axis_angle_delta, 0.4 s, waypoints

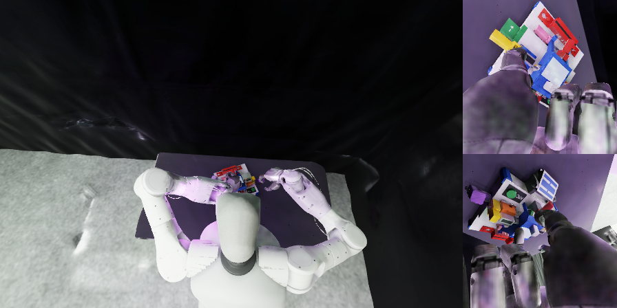R 431 -140 201, -10 24 -96, -91 -41 0, 27, tips -39 -77 199, -35 -110 197, -18 -75 99, 1 -78 91, 19 -87 80. L 440 62 193, 66 31 -69, 42 -91 0, 80, tips -55 52 200, -55 146 200, -17 75 101, 3 76 93, 21 82 84. Camera -86 36 1324, 53 2 -85, 8 -100 2

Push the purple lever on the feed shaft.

right position: 0.0 0.0 0.0; rotation: 0.55 -0.19 -0.82 0.1; gripper: 3.0; thumb: 0.0 0.0 0.0; index: 0.0 0.1 0.0
left position: 0.4 2.6 -0.5; rotation: 0.47 0.18 -0.86 0.1; gripper: 8.3; thumb: 0.0 0.0 0.0; index: 0.0 0.0 0.0
